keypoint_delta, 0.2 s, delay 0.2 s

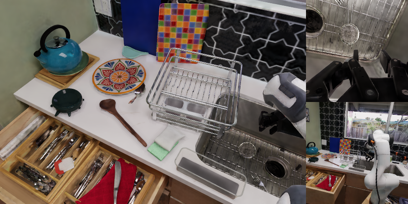R 430 709 489, -14 98 15, -97 -17 19, 40. Camera 1002, 0 74 67, 100 1 0

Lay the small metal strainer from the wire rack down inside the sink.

R496497494506501496498500499
